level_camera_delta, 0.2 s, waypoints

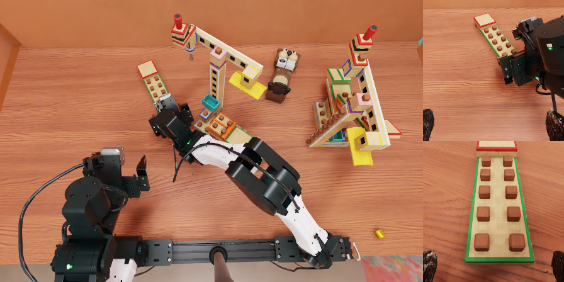R -152 751 378, -39 51 77, 89 -1 45, 83. L -212 578 159, 1 51 86, 100 0 -1, 89. Camera 796, 0 94 34, 100 0 0

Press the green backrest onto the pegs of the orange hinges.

R495511521500500500501 L503504501498503499501
